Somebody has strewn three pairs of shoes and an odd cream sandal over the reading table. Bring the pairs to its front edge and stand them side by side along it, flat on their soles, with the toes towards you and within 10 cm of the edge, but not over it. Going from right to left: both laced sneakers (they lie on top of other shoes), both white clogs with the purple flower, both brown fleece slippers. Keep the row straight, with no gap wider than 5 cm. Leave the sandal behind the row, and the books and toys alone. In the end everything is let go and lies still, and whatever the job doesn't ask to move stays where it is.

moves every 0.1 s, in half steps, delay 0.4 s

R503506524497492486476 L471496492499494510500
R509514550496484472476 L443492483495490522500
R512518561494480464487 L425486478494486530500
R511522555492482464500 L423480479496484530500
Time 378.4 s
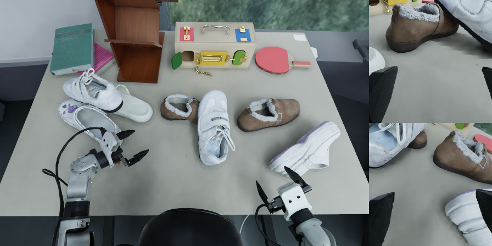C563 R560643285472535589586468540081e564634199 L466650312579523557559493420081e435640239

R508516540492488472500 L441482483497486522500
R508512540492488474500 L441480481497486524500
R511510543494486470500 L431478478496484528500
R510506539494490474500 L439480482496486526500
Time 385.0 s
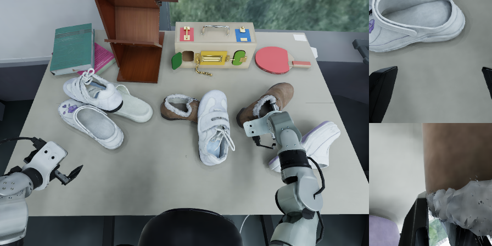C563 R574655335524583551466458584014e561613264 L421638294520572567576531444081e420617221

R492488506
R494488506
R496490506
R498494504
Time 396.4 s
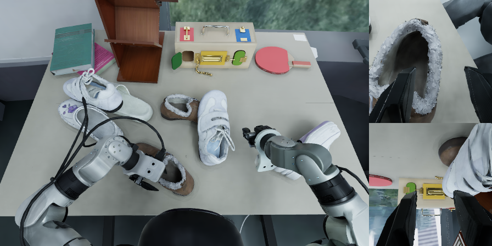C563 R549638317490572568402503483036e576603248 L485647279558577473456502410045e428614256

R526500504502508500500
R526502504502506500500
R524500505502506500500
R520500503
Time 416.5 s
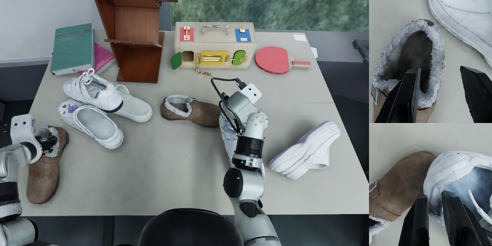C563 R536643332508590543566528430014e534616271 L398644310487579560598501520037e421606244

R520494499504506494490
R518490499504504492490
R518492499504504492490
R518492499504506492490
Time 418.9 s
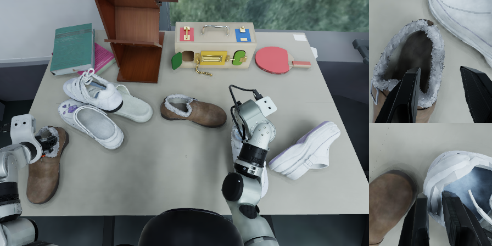C563 R547649326517592537552523418014e534622269 L398644310488578561598501519043e421606244

R502532496 L551480545505536512500
R502524494e486502499 L532488528502524508500
R500518494e484496501 L534484528502524508500
R502512494 L544478531504530508500
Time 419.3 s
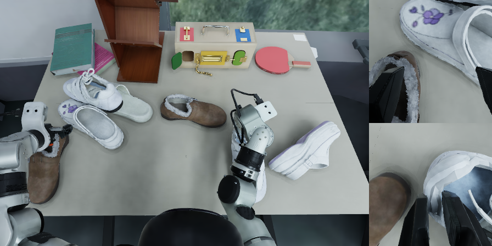C563 R548652325518591536549524416014e532624268 L407639319498574567600503500068e423606249

R508504498 L536482526504524508500
R502504500498500500521 L535482524503524510500
R500504498498500500521 L548474529505528510500
R498504498498500500516 L540478526504522508500
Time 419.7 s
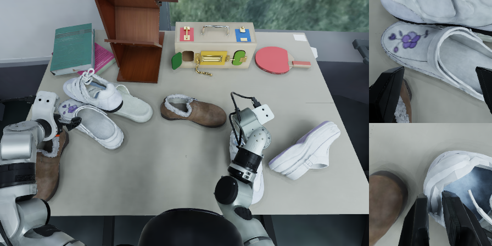C563 R547655324518592536549523416014e530624268 L415635326507572569598507483068e425605253

R498494494e482490503 L539484522502524508500
R497482490e476482503 L552476527503530510500
R499482490 L543478523502524508500
R503478486 L544490525503522510500
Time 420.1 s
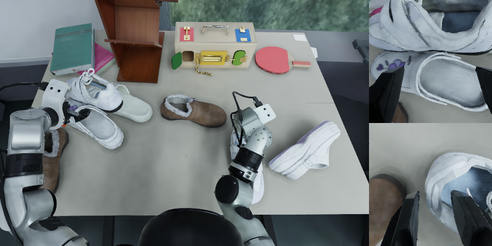C563 R548655324519592536548523416033e530623268 L422630331515570570594512467068e427603258

R499466484 L556496531505526510500
R495464486 L556494531505524510500
R493458486e474466506 L527496516502512506500
R491452485e468452506 L508498508
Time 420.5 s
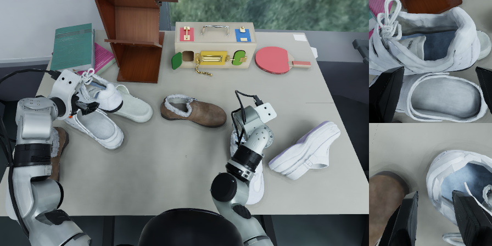C563 R547652323519592535548523415034e527621269 L430626335523569569587517454068e431602262

R524478497503498490500 L506496504
R553512513509498481500 L508494504
R572522528515494475500 L508494502
R572516532516492471500 L508496502
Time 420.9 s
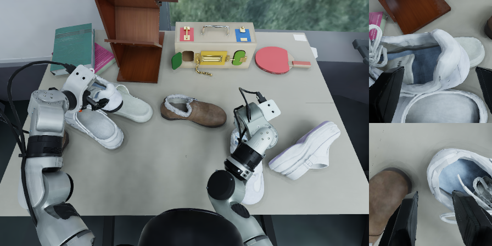C563 R546643322518591536548524416034e525618270 L437626339527569567581520446068e434602265

R550510527513492477500 L506496502
R551506523515492477500 L502498502
R563506522517490475500
R561506516513492475500
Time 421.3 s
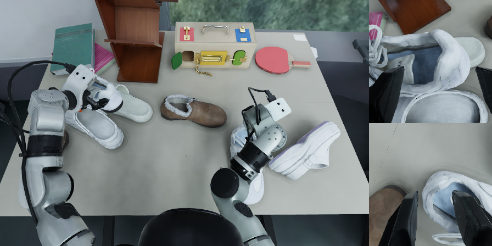C563 R556643324527587542551524417034e527617270 L437626339528569567581521445068e434601266

R559500515513490475500
R565496510515488475500
R566498506513490477500
R562490500513488477500
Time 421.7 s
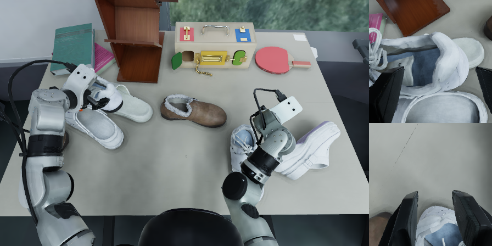C563 R568644328537577551557525422034e535622269 L437626340528569567581521445068e435601266

R568484496513488475500
R566486492511488477500
R563480488511486477500
R563474482511484477500
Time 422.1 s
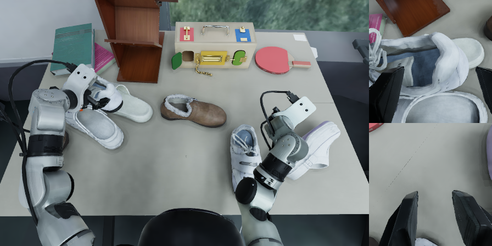C563 R579643329544567560565522428034e544626266 L437626340528569567581521445068e435601266

R565470480511486479500
R557466475509484481500
R556464469507484482500
R552464467507484482500
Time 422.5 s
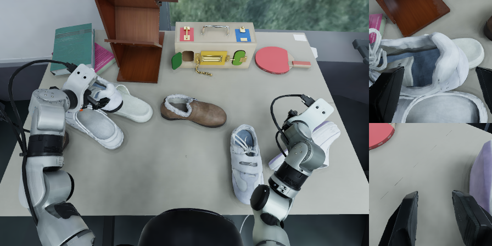C563 R592639327549556567573516434034e553628262 L437626340528569567581521445068e435601266

R535478476505488488500
R527480478504492492500
R527478476504494492500
R528478472502494492500
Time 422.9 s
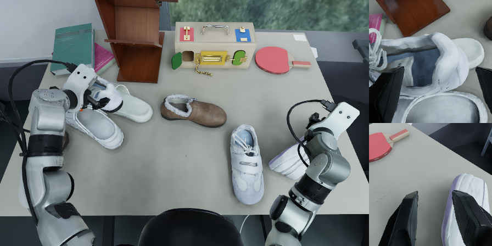C563 R603632323549545574581509442034e563628256 L437626340528569567581521445068e435601266

R523484475502496494500
R521488479502496496500
R519490481
R521490481502500498500
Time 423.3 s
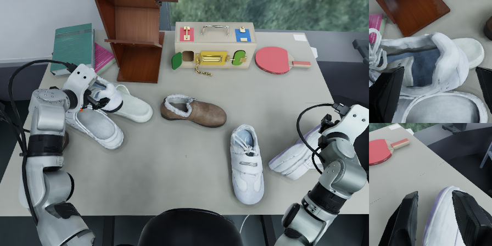C563 R608627320547540578585503447034e568626251 L437626340528569567581521445068e435601266

R521492481502500498500
R523492481
R521488481504500498500
R519492483
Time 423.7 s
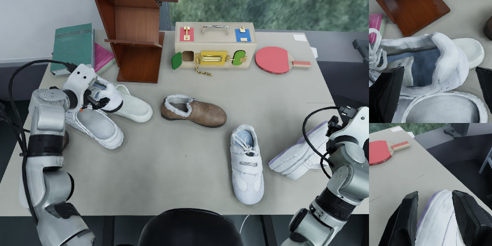C563 R609625318546538580587500450034e570625248 L437626340528569567581521445068e435601266

R515496485
R513496489
R513496489
R513498489
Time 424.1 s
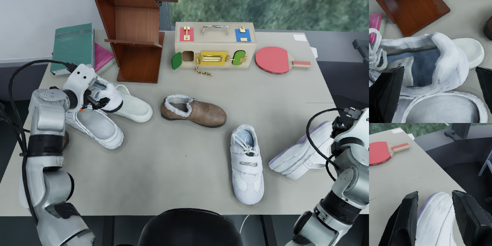C563 R611623316545538581588499452034e572624247 L437626340528569567581521445068e435601266

R513498489
R512500491
R506500494
R504500496
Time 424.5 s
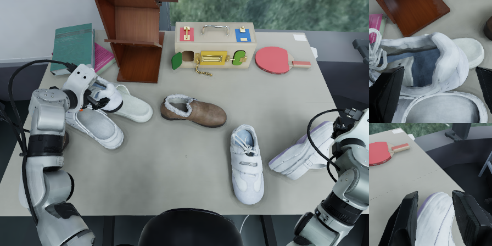C563 R611623316545537581588499452034e572624246 L437626340528569567581521445068e435601266

hold
hold
hold
L510508501498502502500
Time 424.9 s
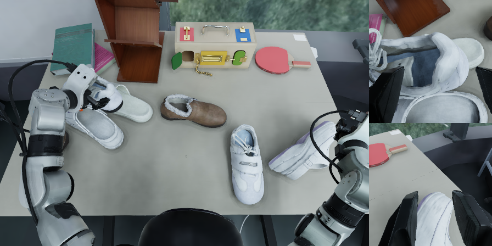C563 R613623315546536581587500451034e572624246 L437626340528569567581521445068e435601266

L518516505496504504500
L518522505
L510520505
L504518508
L509518510
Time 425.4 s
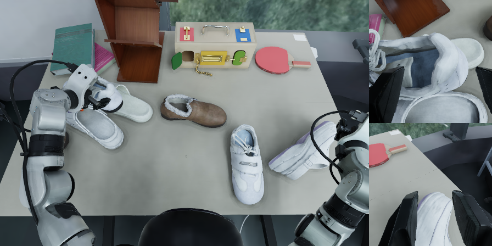C563 R613623315546536581587500451034e572624246 L438626340528569566580521444068e435602266

L504516508
L502510504
L500502502502500498460
L500500502502500498460
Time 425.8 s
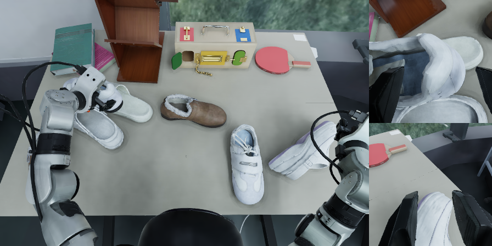C563 R613623315546537581587500451034e572624246 L441630341528571565579521443068e436603267

L502496502502500498460
L502498500500500498465
L498496500502498500475
L500492502502500500480
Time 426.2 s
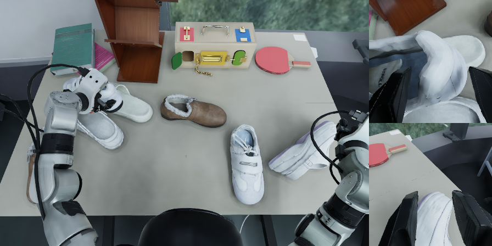C563 R613623315546537581587500451034e572624246 L441633342527571565579522443045e437604268

L500492502502500500480
L500492502502500500480
L502476504
L504460504
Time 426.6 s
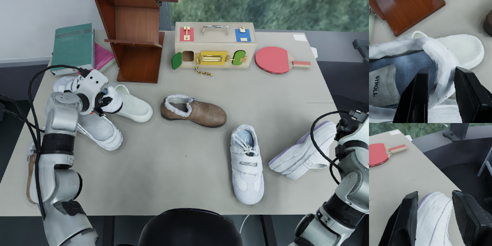C563 R613623315546537581587500451034e572624246 L441633341528571565579521443021e437604268

L523450517506494496490
L542454526508490492490
L535472520506492494490
L517484509504496496490
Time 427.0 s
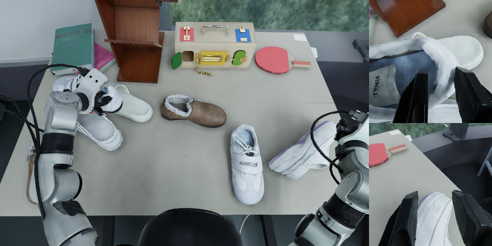C563 R613623315546537581587500451034e572624246 L442631342528570565580520443021e437604268

L502492504
L506492502
L504494502
L506492502
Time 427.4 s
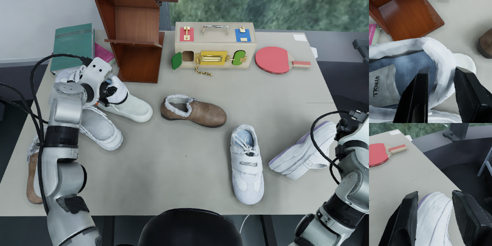C563 R613623315546537581587500451034e572624246 L447625345528568568583519447021e440601270

L504494502
L502496502
L502496502
hold
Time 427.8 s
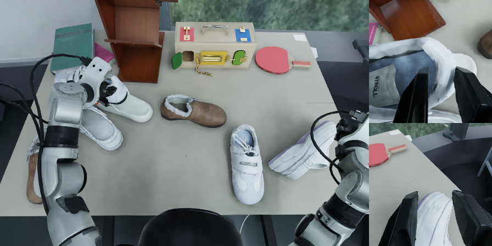C563 R613623315546537581587500451034e572624246 L447625345527568569583519448021e440601270

hold
hold
hold
L525490513504490500490
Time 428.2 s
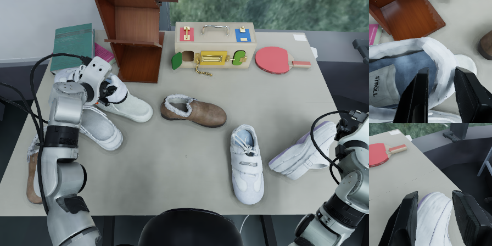C563 R613623315546537581587500451034e572624246 L447624345528567569583520448021e440601270

L548476527508478500490
L558470529508476500490
L558472525508472500490
L555482521506468500490
L549488513504476498490
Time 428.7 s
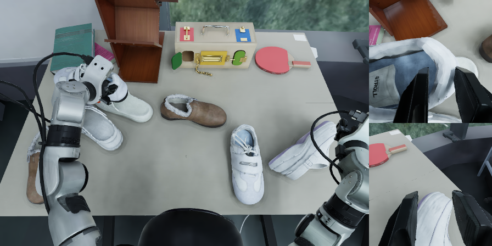C563 R613623315546537581587500451034e572624246 L449623347525566571585521451020e442601271

L553486507504476498490
L552488503504470500490
L544492499502478498490
L544492491500480498490
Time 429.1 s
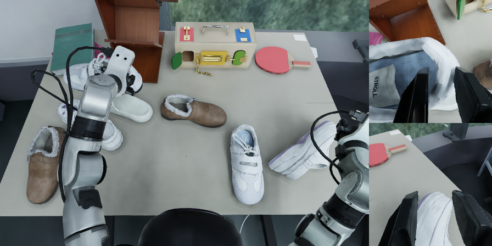C563 R613623315546537581587500451034e572624246 L462619351514563577591522465020e451600275

L541490488500472500490
L563494476496474496490
L560496472496474494490
L548504467492472494490
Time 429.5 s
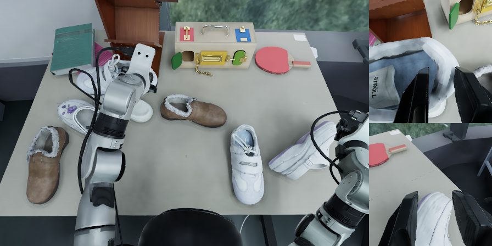C563 R613623315546537581587500451034e572624246 L473618352505561579595521478020e461600278

L550510463492472494490
L554516457490474495490
L551518455490474495490
L536510466492480496490
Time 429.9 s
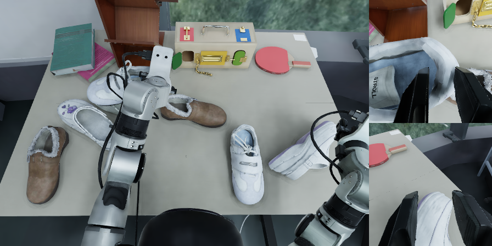C563 R613623315546537581587500451034e572624246 L484618348495563577598518492020e471601278

L534516466492482498490
L540522462492484500490
L555530455490486499490
L530520470494488500490
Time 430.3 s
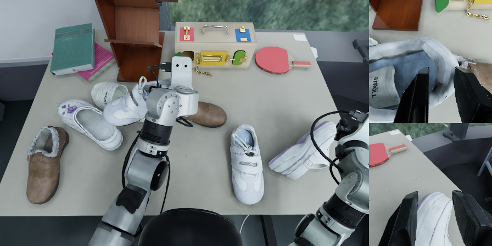C563 R613623315546537581587500451034e572624246 L496621340487569571599513505020e481603276

L526528470494488504490
L530538466494488506490
L542550457492490504490
L522534473496490506490
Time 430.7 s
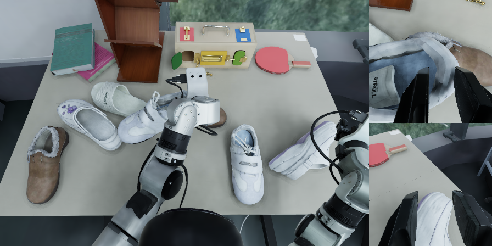C563 R613623315546537581587500451034e572624246 L505625333483574565599510514020e489606272

L513530477498492506490
L511532477500492508490
L517534477500494506490e526520472
L511522483502494508490e525512475
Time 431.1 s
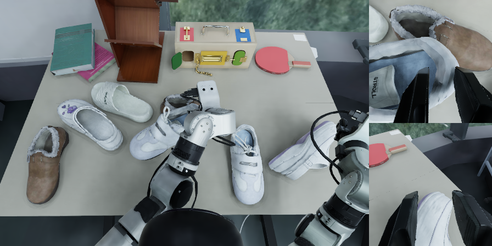C563 R613623315546537581587500451034e572624246 L512632326480578559598510520020e494609269

L503516490502496506490
L498512496504498508490
L502512496504500506490
L502512496504500506490
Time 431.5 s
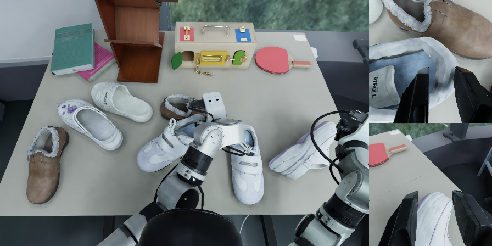C563 R613623315546537581587500451034e572624246 L516639322477580555596511524020e497612265

L502512496504502506490
L502510498504502508490
L502510498504502508490
L502508498504502508490
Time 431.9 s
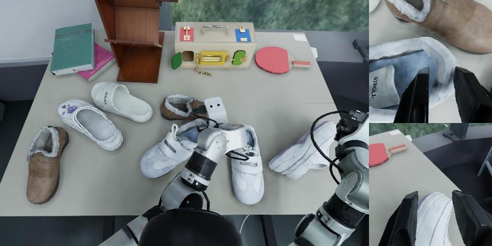C563 R613623315546537581587500451034e572624246 L517642320475580554596511527020e499613263

L500502498504504506490e509502489
L500498500504504508490e509500489
L496498500502504508490
L494494504504502508490
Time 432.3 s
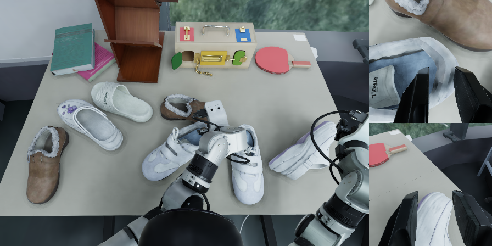C563 R613623315546537581587500451034e572624246 L517645319475581554595511528020e499614262

L498494502504504506490
L500496502504504506490
hold
hold
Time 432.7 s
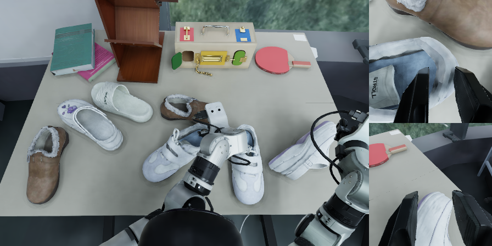C563 R613623315546537581587500451034e572624246 L518646319474581554595512528020e500615261

hold
hold
hold
hold
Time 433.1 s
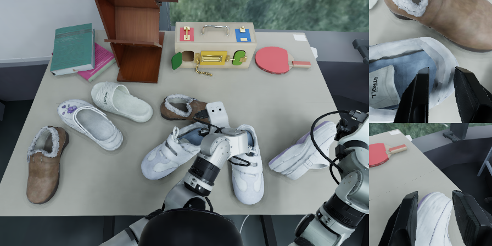C563 R613623315546537581587500451034e572624246 L517645319474579556595513527020e500615261

hold
L496512502500500496490
L492524506500502494490
L494522506500502494490
L498512506
L498504504
L498502502
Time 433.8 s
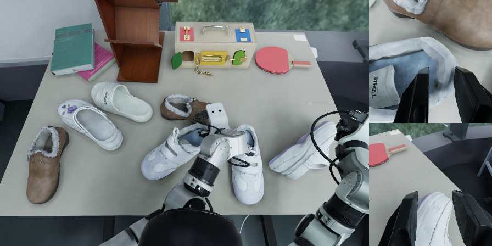C563 R613623315546537581587500451034e572624246 L517647319474579555596513526020e500616261

L498498502502498500524
L498496502502498500524
L500498502502498498518
hold
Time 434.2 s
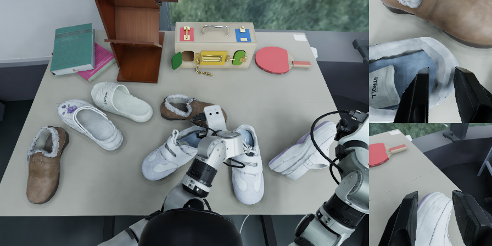C563 R613623315546537581587500451034e572624246 L517650319476580555596511525020e500618260

hold
hold
hold
L498490494
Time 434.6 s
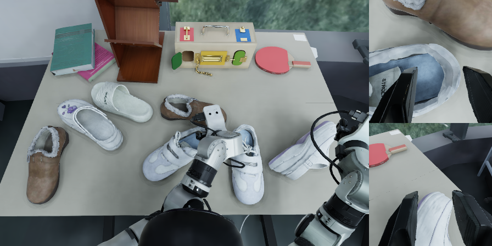C563 R613623315546537581587500451034e572624246 L516649320475579556596512526042e500618260

L491478488
L483462481
L480454475
L478448473e525484476
L476448473e525476476
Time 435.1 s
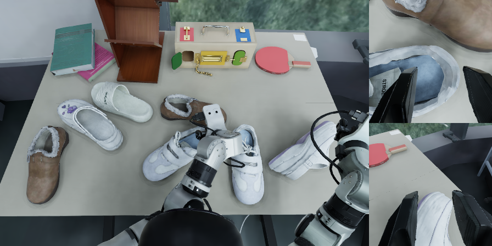C563 R613623315546537581587500451034e572624246 L516648320475579556596511527042e500618260

L458472504
L444500533498494502500
L441510550500494500500
L445510549502496500500
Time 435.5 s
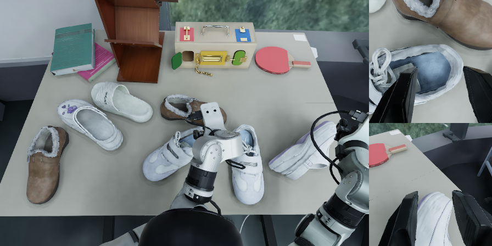C563 R613623315546537581587500451034e572624246 L514639315477579557596510526042e502617257

L456508541
L456508537502500500500
L448508539502498500500
L436506544502496498500
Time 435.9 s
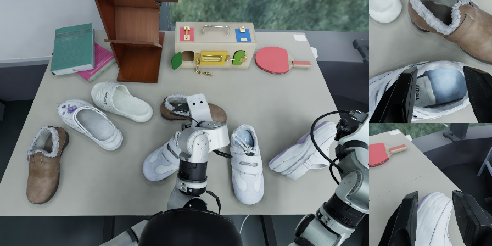C563 R613623315546537581587500451034e572624246 L504637321474579556595509530042e500616260

L464504528
L463506522502498498500
L452508527504496498500
L432506534506492500500
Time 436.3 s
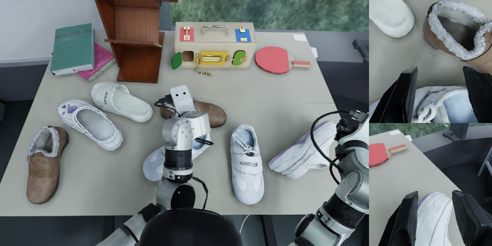C563 R613623315546537581587500451034e572624246 L493638329472578557594509534042e494616266

L459504524
L459504520506496500500
L445506521508492500500
L423504525510486499500
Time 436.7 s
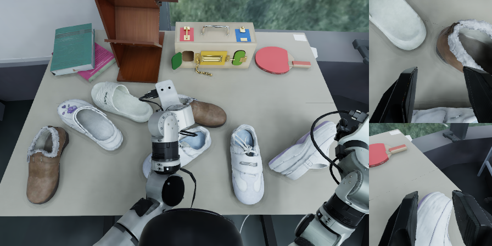C563 R613623315546537581587500451034e572624246 L484639334471577557592507538042e488617270

L453498519508492500500
L453502513508490502500
L438506510512486501500
L417504511516478503500
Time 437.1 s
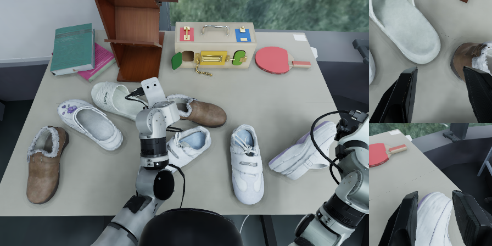C563 R613623315546537581587500451034e572624246 L474641338468575558590505543042e483618272

L414498505520476505500
L416498499522474505500
L432496496520476505500
L433494492522476507500
